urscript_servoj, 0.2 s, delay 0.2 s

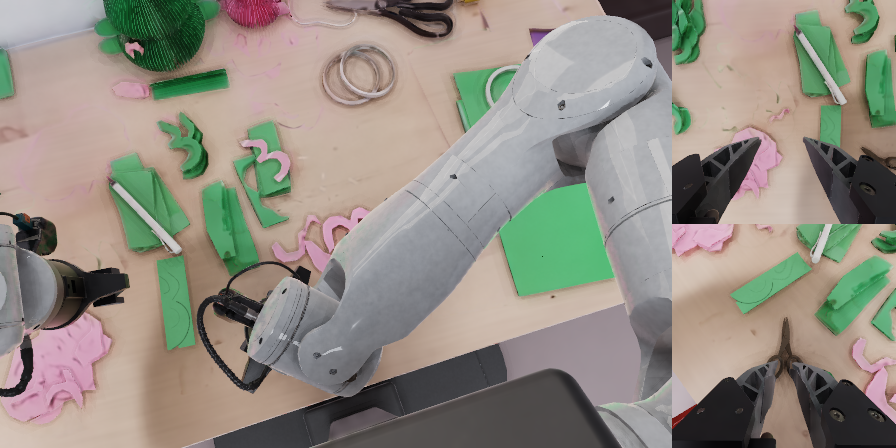R joints -19 -75 -22 -124 124 17 -72, 203 86 22, 23 25 -94, 73 -68 0, 20. L joints 149 8 -126 -129 -136 39 54, 296 275 70, 15 -1 -99, -11 -99 0, 52. Camera 103 22 786, 26 -8 -96, -30 -95 0
servoj([-0.3363, -1.3030, -0.3780, -2.1647, 2.1689, 0.2979, -1.2552]) # right
rq_move(190) # right
servoj([2.5926, 0.1465, -2.1931, -2.2440, -2.3681, 0.6862, 0.9446]) # left
rq_move(87) # left

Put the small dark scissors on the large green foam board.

servoj([-0.3171, -1.3201, -0.4198, -2.1445, 2.1570, 0.2701, -1.2195]) # right
rq_move(192) # right
rq_move(89) # left
